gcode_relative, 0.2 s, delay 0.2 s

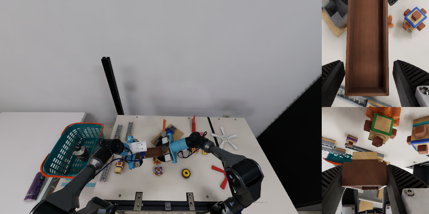R 268 28 113, 2 78 -62, -96 -15 -22, 52. L 245 136 127, 27 -38 -88, -96 -16 -22, 67. Camera -87 36 853, 70 -2 -71, 1 -100 3

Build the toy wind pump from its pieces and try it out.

T1 G91 G1 X0.1 Y-1.1 Z2.0 A0.2 B0.1 C0.1 S11.7
T2 G91 G1 X-3.6 Y-5.2 Z19.3 A0.0 B0.0 C0.0 S67.7
